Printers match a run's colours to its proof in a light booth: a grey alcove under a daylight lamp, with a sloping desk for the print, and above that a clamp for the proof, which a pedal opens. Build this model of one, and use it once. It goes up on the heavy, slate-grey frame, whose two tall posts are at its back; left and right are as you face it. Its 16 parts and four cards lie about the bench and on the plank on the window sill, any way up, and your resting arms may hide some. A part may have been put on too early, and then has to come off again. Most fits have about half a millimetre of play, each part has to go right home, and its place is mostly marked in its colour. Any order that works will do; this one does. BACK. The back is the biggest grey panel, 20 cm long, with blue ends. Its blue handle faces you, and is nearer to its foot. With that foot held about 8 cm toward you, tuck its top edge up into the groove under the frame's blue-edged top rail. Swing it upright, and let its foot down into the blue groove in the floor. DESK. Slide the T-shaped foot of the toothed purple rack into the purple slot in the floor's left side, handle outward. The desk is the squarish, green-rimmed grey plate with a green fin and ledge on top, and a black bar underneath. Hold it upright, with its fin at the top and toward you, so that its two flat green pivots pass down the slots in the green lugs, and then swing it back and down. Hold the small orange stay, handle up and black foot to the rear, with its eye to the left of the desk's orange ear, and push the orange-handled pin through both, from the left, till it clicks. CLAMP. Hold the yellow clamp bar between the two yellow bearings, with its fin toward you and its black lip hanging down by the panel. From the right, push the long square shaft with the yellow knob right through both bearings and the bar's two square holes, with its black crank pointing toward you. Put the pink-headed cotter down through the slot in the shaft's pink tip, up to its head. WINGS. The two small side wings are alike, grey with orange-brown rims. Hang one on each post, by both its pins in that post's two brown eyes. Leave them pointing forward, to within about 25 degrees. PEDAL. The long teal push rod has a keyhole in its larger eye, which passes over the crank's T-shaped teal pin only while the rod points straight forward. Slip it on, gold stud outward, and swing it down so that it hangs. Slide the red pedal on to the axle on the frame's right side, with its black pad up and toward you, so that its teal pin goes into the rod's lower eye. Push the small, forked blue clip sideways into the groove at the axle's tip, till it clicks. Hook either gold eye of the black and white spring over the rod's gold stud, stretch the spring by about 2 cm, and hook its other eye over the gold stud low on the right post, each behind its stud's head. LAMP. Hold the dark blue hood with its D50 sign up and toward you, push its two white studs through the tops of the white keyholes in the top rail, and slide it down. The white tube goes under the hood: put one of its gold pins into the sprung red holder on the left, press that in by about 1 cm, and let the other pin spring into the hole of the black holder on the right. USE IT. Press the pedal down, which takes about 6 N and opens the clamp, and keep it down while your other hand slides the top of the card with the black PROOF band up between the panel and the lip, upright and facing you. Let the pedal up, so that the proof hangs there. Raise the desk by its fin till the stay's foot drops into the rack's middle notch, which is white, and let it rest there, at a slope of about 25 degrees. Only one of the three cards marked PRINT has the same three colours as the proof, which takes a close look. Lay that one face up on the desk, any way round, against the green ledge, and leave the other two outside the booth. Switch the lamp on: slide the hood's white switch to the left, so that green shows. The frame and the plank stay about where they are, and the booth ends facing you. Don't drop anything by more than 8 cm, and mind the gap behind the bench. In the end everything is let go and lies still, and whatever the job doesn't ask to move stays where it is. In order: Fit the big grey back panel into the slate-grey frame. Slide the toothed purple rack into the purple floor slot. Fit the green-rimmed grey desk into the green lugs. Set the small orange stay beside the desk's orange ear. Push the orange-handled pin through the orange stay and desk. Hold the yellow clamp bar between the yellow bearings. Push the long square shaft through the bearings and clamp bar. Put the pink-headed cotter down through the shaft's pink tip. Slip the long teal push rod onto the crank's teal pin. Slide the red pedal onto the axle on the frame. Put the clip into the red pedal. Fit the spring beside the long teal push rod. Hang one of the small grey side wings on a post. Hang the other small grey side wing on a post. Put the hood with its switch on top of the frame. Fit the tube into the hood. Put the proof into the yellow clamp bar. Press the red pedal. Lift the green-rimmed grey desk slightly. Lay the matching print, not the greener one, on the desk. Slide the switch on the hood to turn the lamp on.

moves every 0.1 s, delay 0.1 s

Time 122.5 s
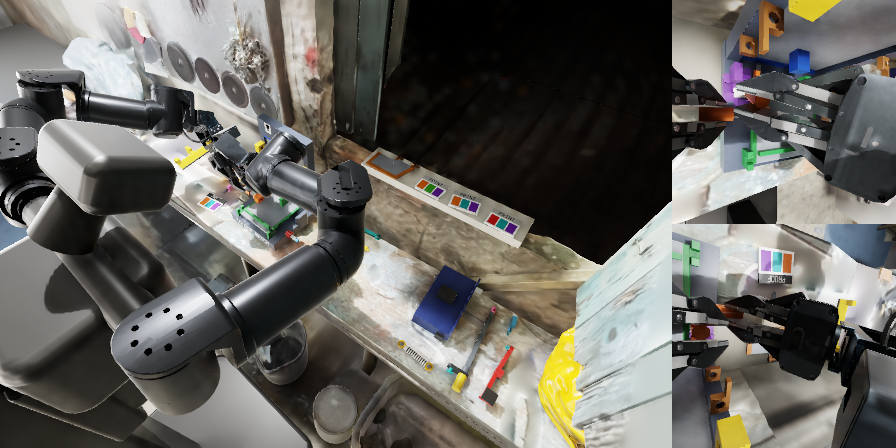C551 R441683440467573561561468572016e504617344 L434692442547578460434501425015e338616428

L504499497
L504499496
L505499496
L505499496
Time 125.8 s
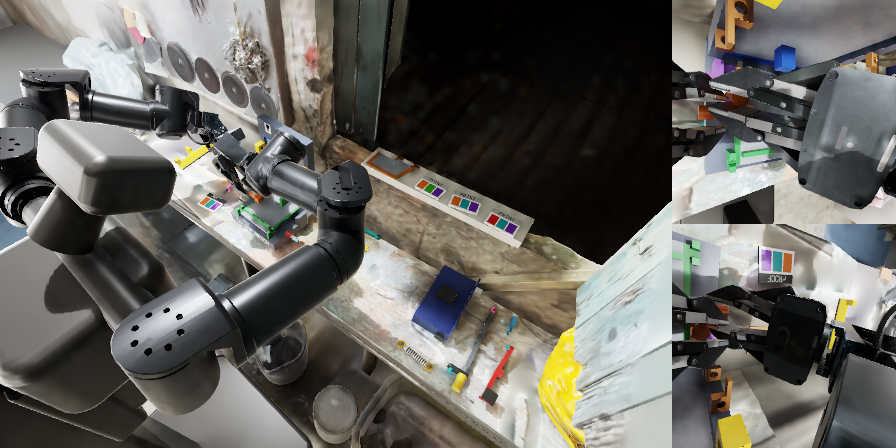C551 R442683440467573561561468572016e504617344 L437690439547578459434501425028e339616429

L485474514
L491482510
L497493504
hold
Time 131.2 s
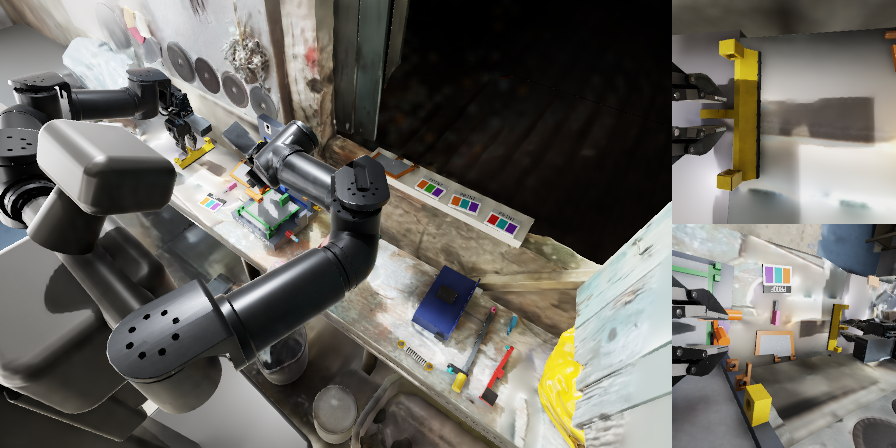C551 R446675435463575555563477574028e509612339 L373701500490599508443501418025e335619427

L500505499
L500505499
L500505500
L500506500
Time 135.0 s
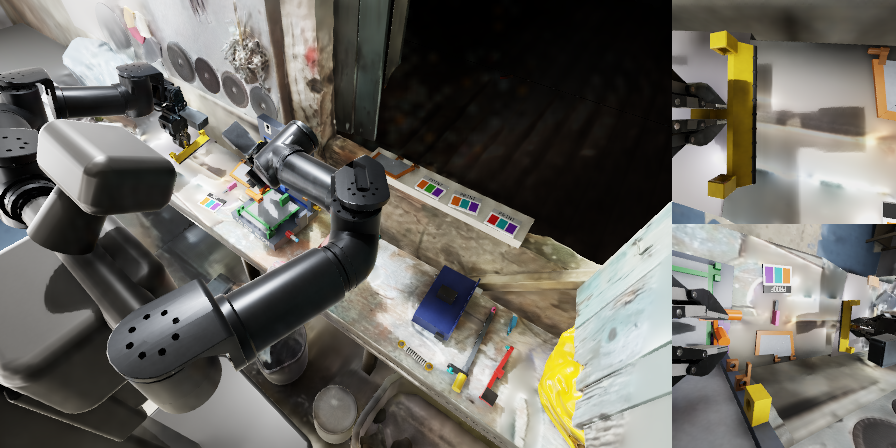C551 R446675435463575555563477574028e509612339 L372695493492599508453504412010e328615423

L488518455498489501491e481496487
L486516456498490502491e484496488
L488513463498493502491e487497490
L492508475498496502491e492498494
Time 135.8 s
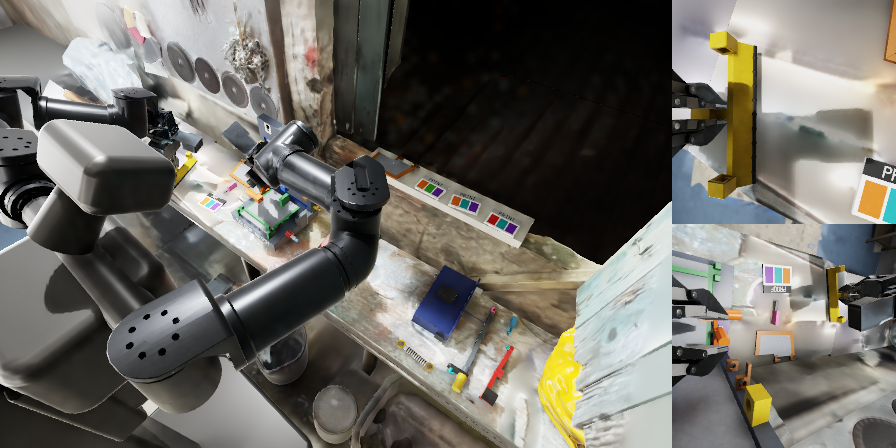C551 R446675435463575555563477574028e509612339 L366702473488599504469501405010e320614418

L499501498
L499502498
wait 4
L500501500
L500503500
L500504500
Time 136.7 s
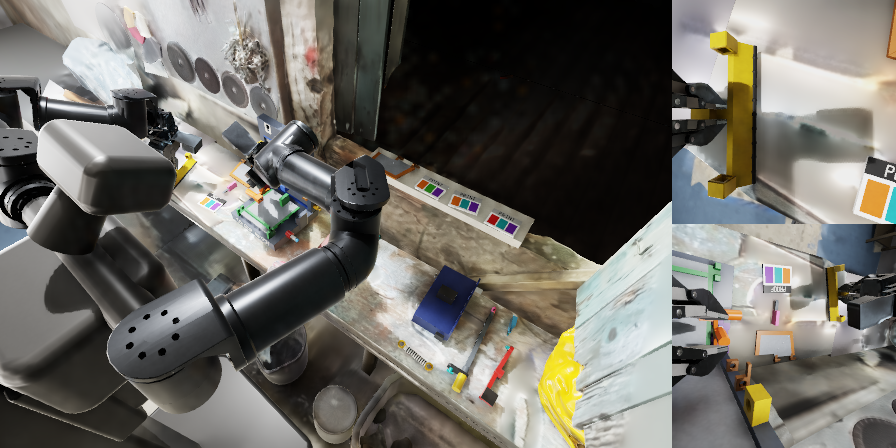C551 R446675435463575555563477574028e509612339 L366703472488599504469500405010e320614417

L500503500
L501503501
L501504501501500499491
L501505500
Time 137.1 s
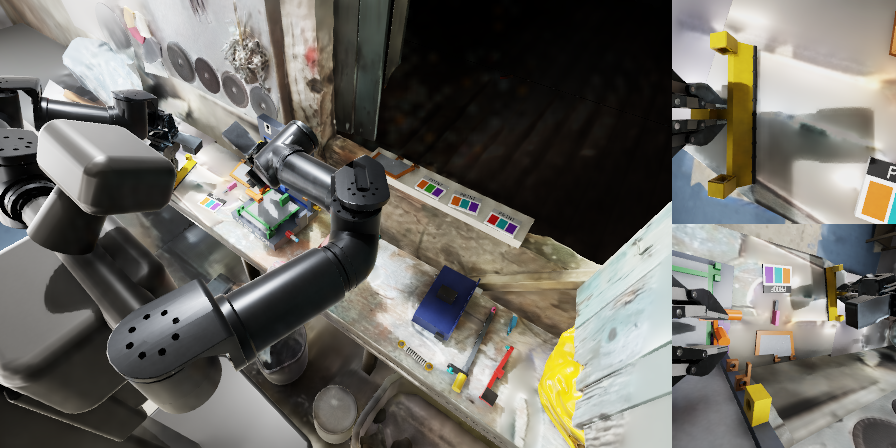C551 R446675435463575555563477574028e509612339 L366704472488599505469501405010e320614418

L500504499
hold
L500500500
hold
L500499500
L500498500
hold
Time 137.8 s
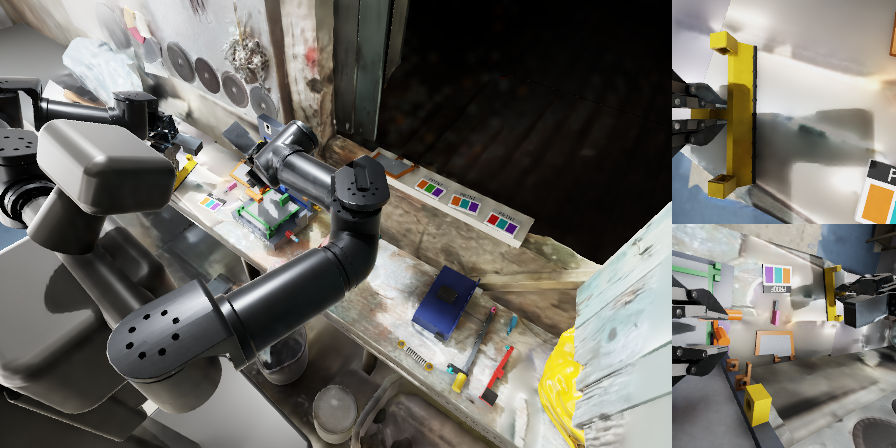C551 R446675435463575555563477574028e509612339 L366705472489599505469501405010e320614418

hold
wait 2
L500499500500500500514
L501499500500500500514
L501499501500500500512
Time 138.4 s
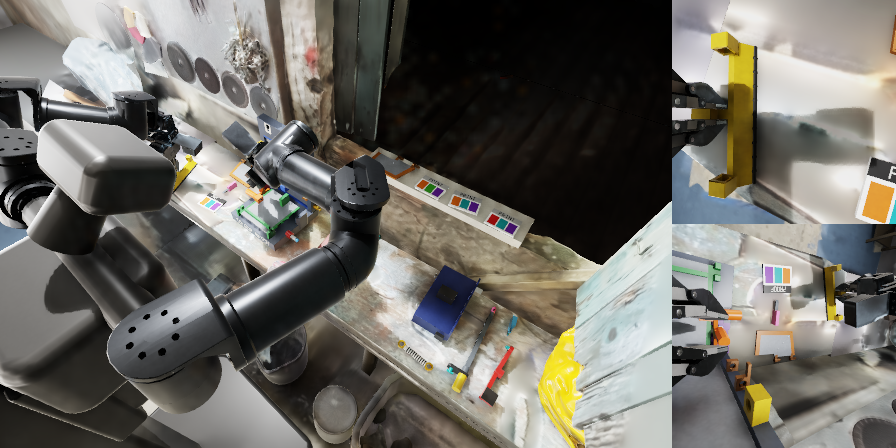C551 R446675435463575555563477574028e509612339 L366704472489599505469501405015e320614417

hold
hold
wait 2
L501492500
L502484499
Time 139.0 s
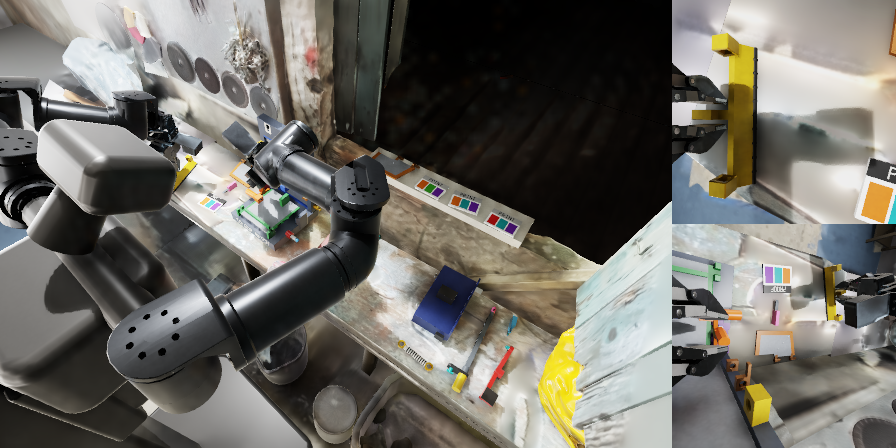C551 R446675435463575555563477574028e509612339 L366704472488599504469501405022e320614417

L503473499
L504467499
L503478500
L502492501
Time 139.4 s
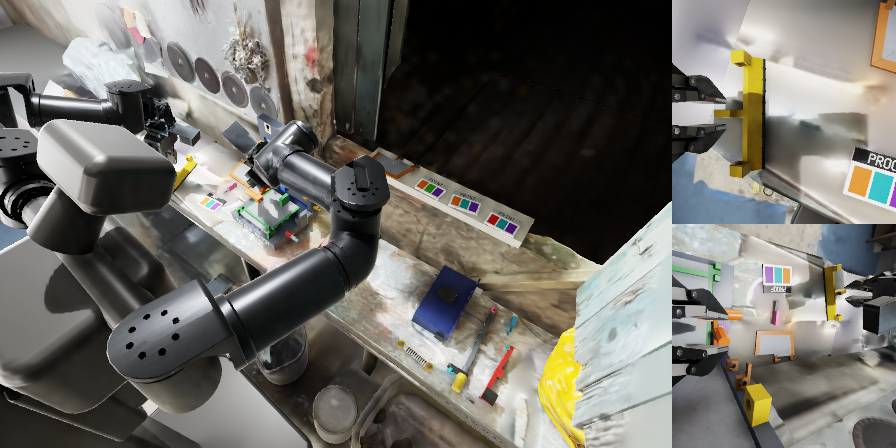C551 R446675435463575555563477574028e509612339 L367694472488599504469501405022e318612416

hold
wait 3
L496500503502501500500e497499498
L486500511507503501500e493497493
L473498522513506504500e487494488
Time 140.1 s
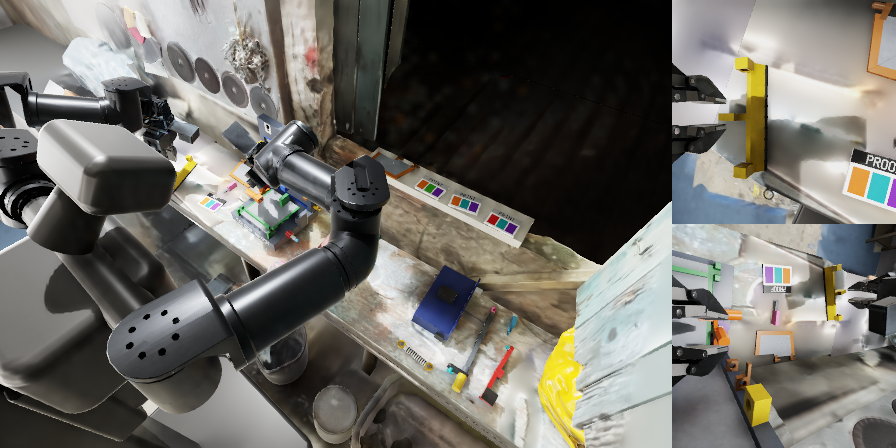C551 R446675435463575555563477574028e509612339 L366692474489599508468504405022e317611415

L459494530517510507500e483489483
L451486536521514510500e480482478
L445477538524518513500e479474475
L447467534523524517500e482466473
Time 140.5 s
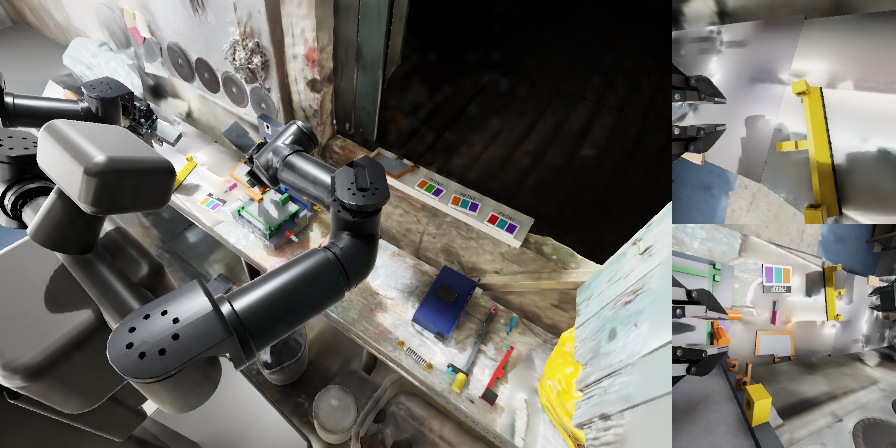C551 R446675435463575555563477574028e509612339 L351687489483591539450526417022e310605408

L454459527521530521500e487458473
L467455520517535525500e494451476
L480458509511538528500e504446481
L492466499504540529500e513443486
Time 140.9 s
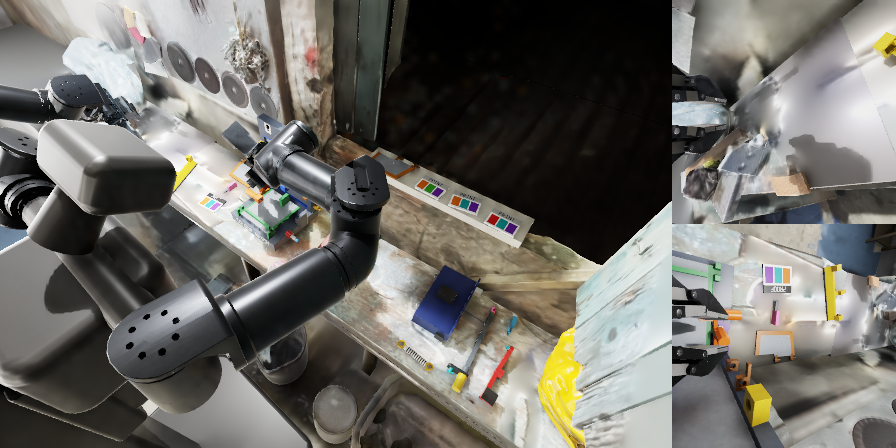C551 R446675435463575555563477574028e509612339 L336669500486568572412524460022e306589398

L500477489498540531500e521444491
L503488482492538531500e528448496
L503498476488534530500e533454501
L499501476487528527500e534462503
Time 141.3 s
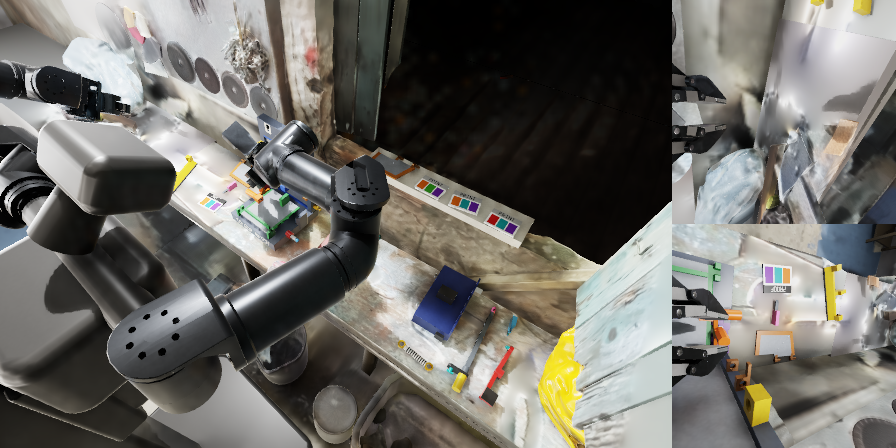C551 R446675435463575555563477574028e509612339 L337660496500568573403484516022e314568394

L497505477486522523500e531471505
L496504482489515518500e525480505
L497503489493509511500e517488504
L499502494497504505500e508495502
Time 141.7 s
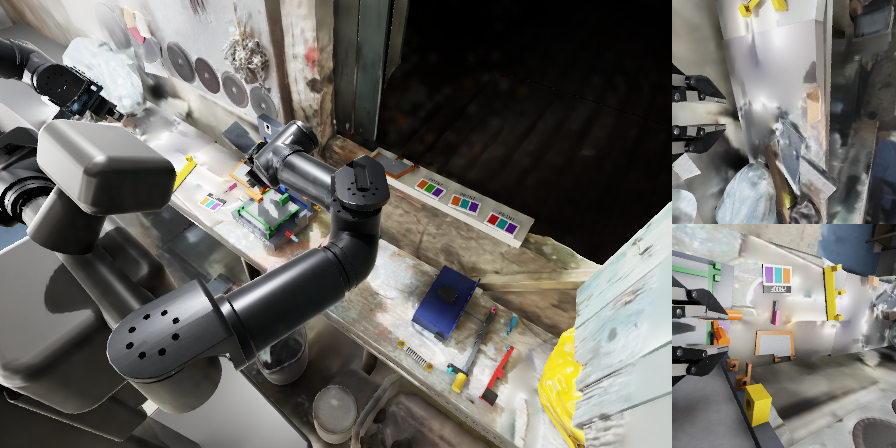C551 R446675435463575555563477574028e509612339 L336660489498579561420462546022e325557395

L500502498
L500502499
hold
hold
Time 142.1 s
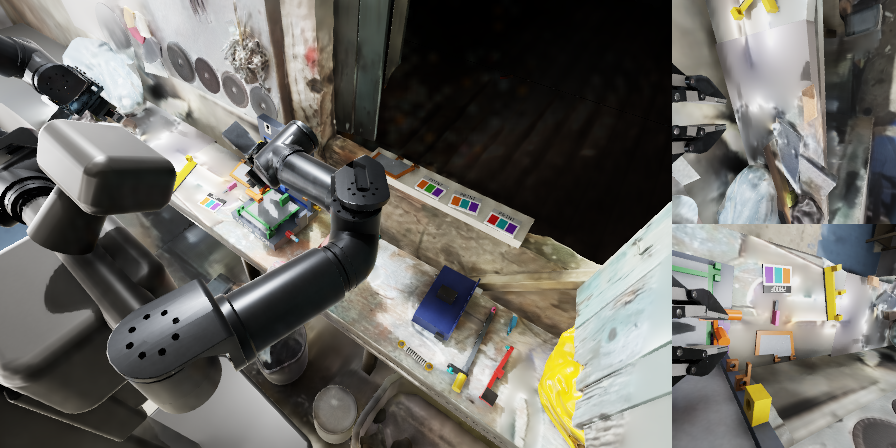C551 R446675435463575555563477574028e509612339 L335661488497580560422461548022e326556396

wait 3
L504501502499501499500e501501502
L513503510500506498500e502504508
L525505521501513496500e503509516
L536510526501519494500e504515523
L544514526500524493500e505520527
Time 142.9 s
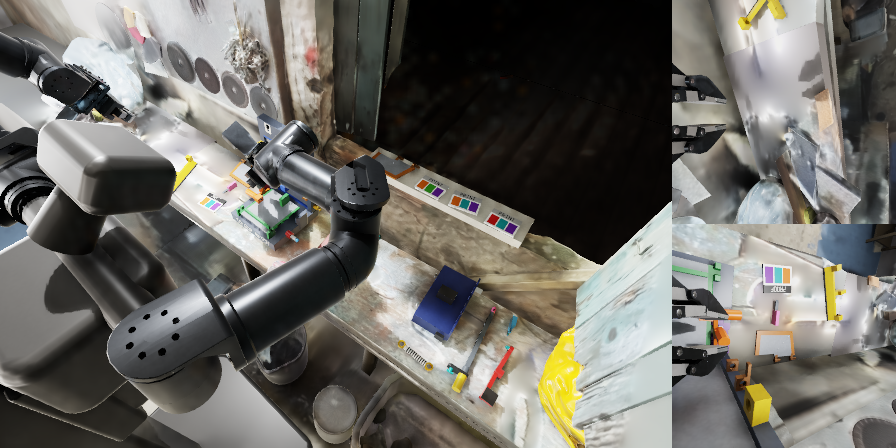C551 R446675435463575555563477574028e509612339 L343662493509580560428464559022e327559400

L549520520498528493500e506525530
L548525511496532494500e505530530
L543530498494534495500e504534529
L532535486493533496500e502536526
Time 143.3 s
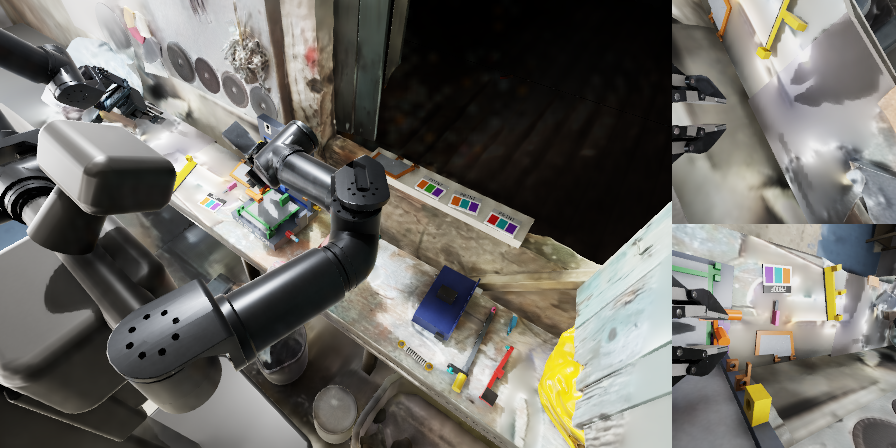C551 R446675435463575555563477574028e509612339 L364670499541579545457473586022e329569411

L520538475491533498500e500537522
L505540467489531501500e498537517
L493537464489528503500e497535513
L484533463490525503500e496531508
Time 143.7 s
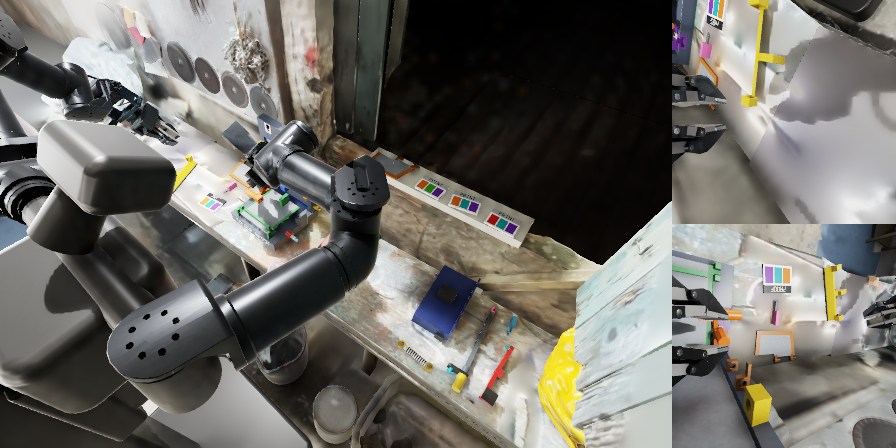C551 R446675435463575555563477574028e509612339 L371685487556583509503487599022e329583419

L480528467491520503500e495526505
L480522474493514504500e496519503
L487512485496508502500e498511501
L495504496e499504500
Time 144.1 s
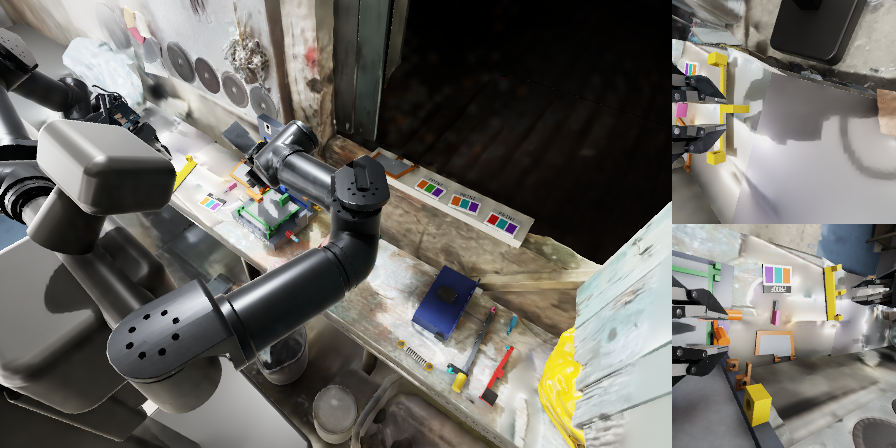C551 R446675435463575555563477574028e509612339 L364695474551585485530500596022e327592421

hold
hold
hold
hold
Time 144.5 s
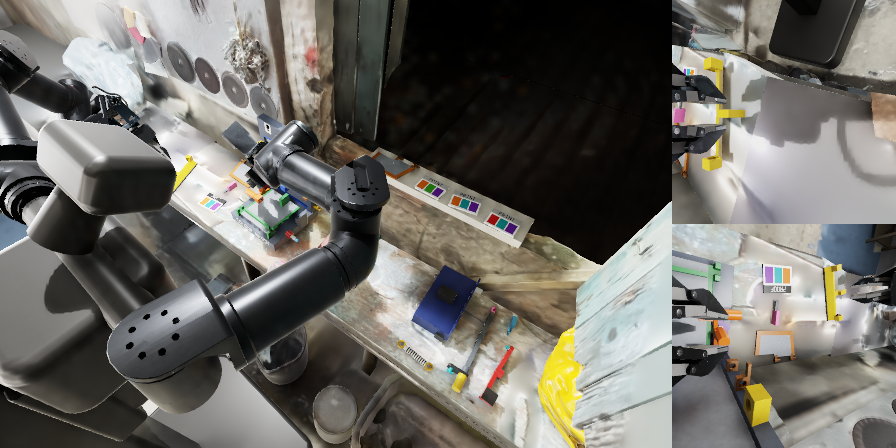C551 R446675435463575555563477574028e509612339 L363696474551585483531500595022e327594422

L501503499
L503506499
L504507499
L504506499
L503506499500499499500
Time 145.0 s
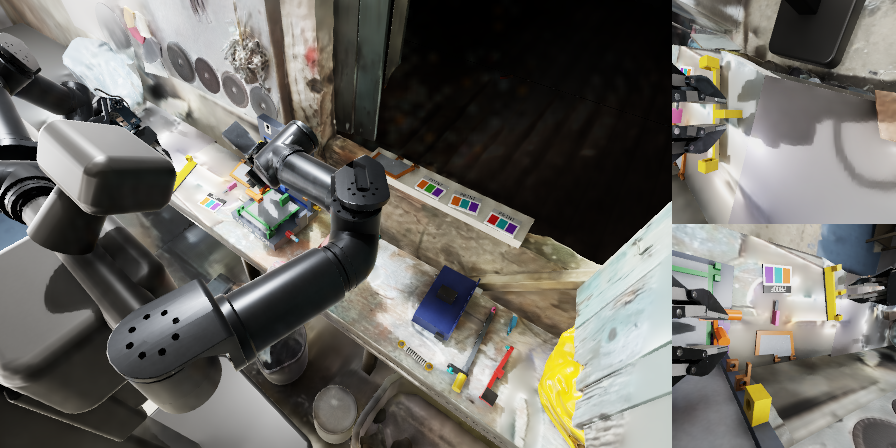C551 R446675435463575555563477574028e509612339 L364697473551585483531500595022e327595422

L503506499
L502506499
L502504500
L502503500
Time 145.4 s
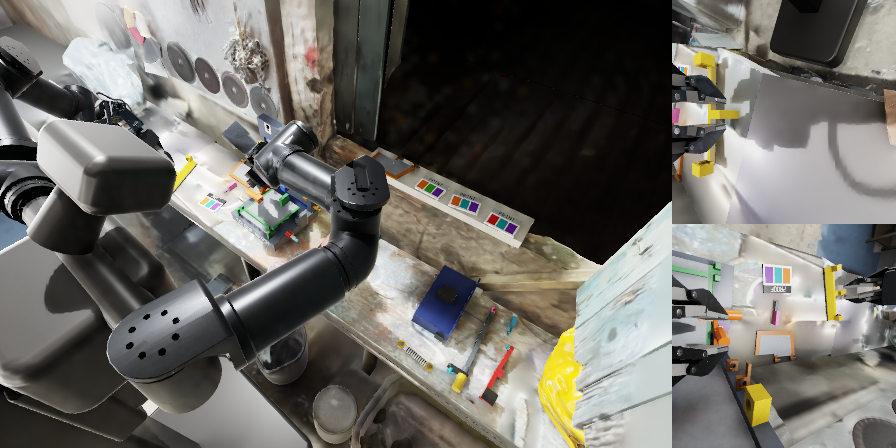C551 R446675435463575555563477574028e509612339 L365700473552584483531500595022e327597422

L502503500
L502504499
L502504499
L502503499
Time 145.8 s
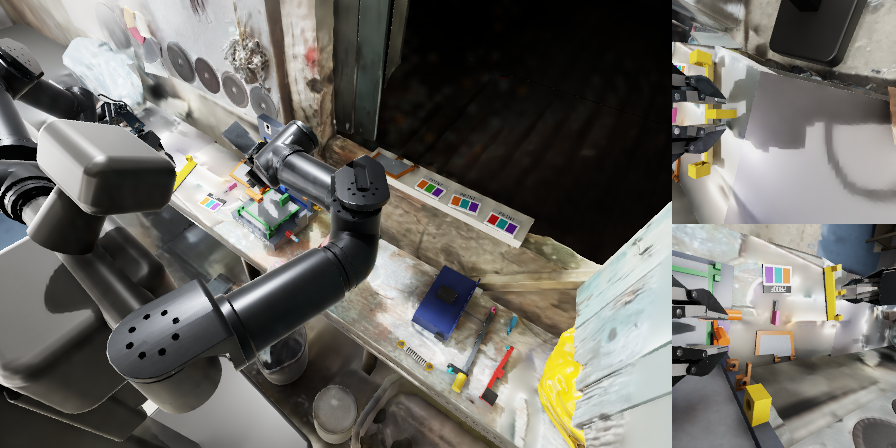C551 R446675435463575555563477574028e509612339 L366701473552584484531500595022e327597422

L503503499
L503504499
L503504499
L502503499
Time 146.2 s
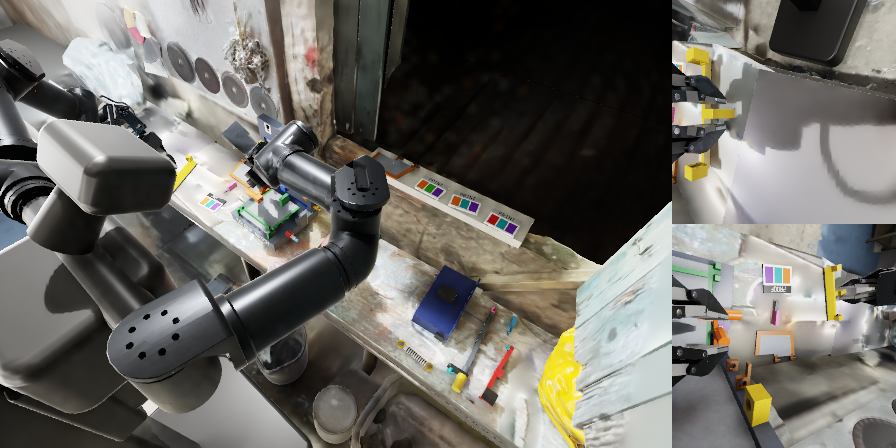C551 R446675435463575555563477574028e509612339 L367702472552584483531500595022e327598422

L502502499
L502503499
L502502499500500499477
L501502499500500499477
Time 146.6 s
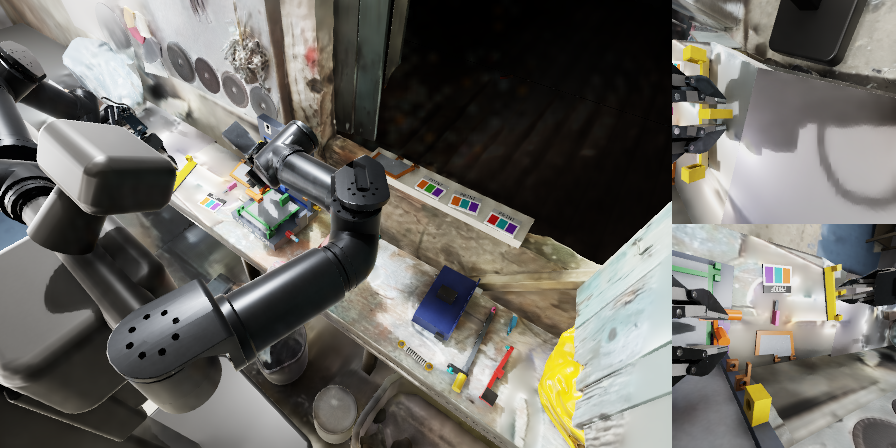C551 R446675435463575555563477574028e509612339 L368703472552584484530500595018e327599422

L500501500500500500487
L500501500500500500491
L500501500500500500491
L499501500500500500491
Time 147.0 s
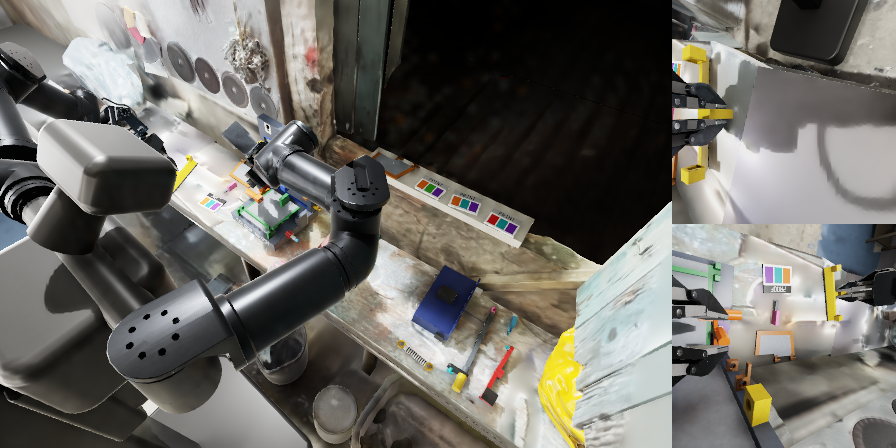C551 R446675435463575555563477574028e509612339 L368703472552584484531499595010e327599422

hold
hold
L500491500
L500482500
L503465502
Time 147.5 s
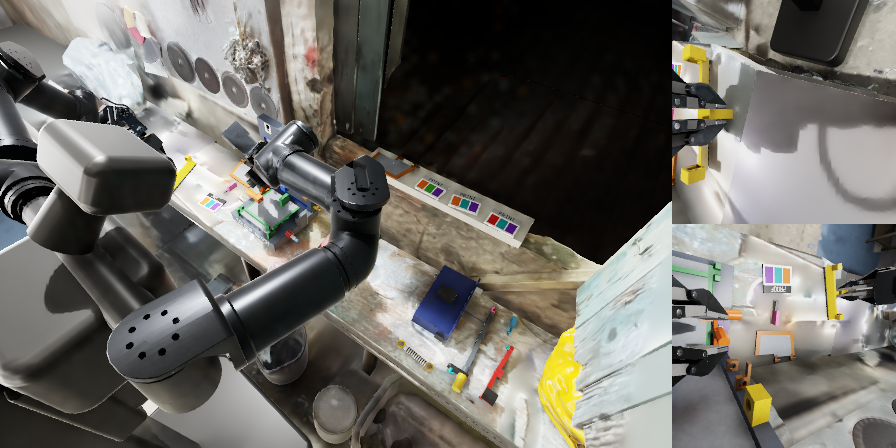C551 R446675435463575555563477574028e509612339 L367702472552584483530500595010e327597422

L503455502
L502469502
L501487501
L502497500
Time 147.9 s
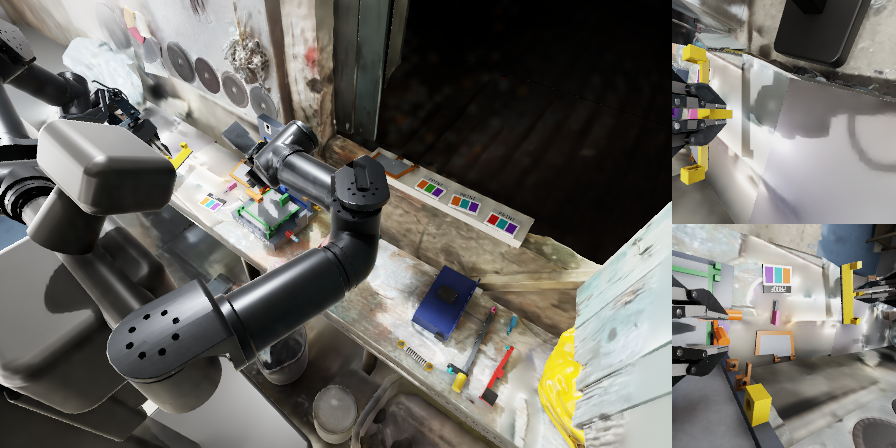C551 R446675435463575555563477574028e509612339 L367690472552584484530500595010e329588421

L503497501
L503497501
L502498501
L502498501
L501499501
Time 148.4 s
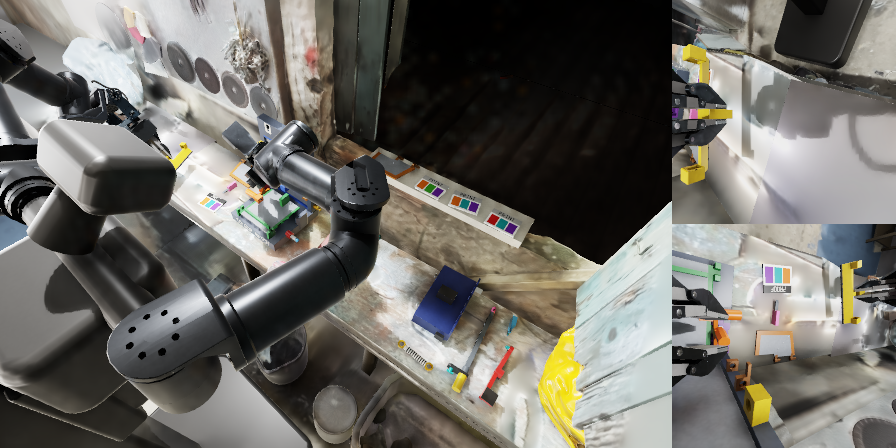C551 R446675435463575555563477574028e509612339 L368690472552584483531500595010e329587421

hold
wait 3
R502501498e502500498
R506505491499500502500e508499492
R512509481499500505500e516497482
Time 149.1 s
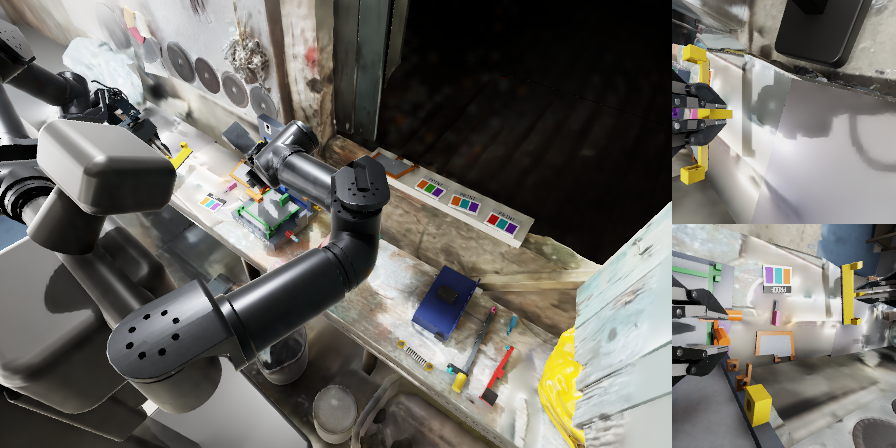C551 R446675434462575555563478574028e510612338 L368690472552584484531500595010e329587421

R519513470499501507500e524496471
R524515460498502509500e528495462
R524514451497503512500e530494453
R523510443496506516500e530494445
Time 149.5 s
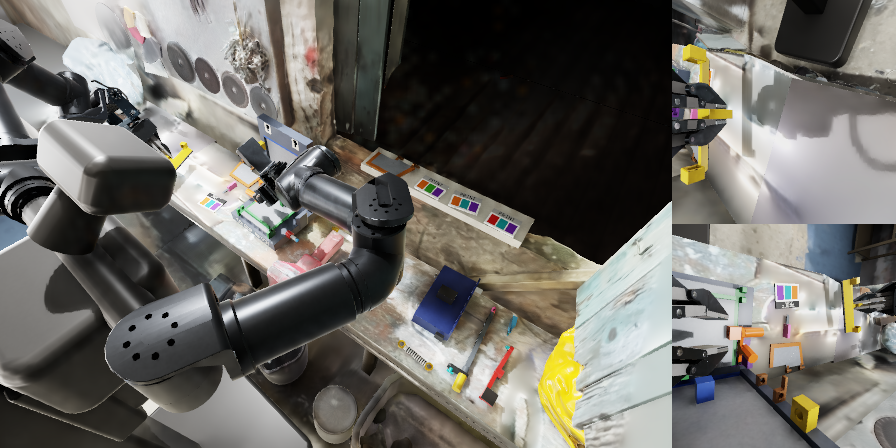C551 R452679421453570554566487574028e519610326 L368689472552584484531500595010e329587421

R520504439497509520500e527494437
R516495439498512523500e522495431
R512486441498515526500e516496428
R510476448499518528500e509498427
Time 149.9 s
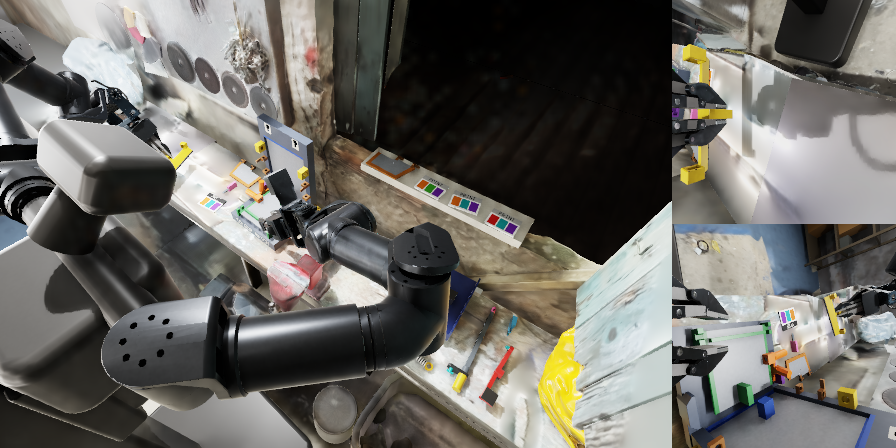C551 R457678398441555559576512564028e529609302 L368689472552584484531500595010e329587421

R510468456501521528500e502500428
R512462465503522528500e496502432
R513460472504521527500e491504438
R515462479504520524500e488505447
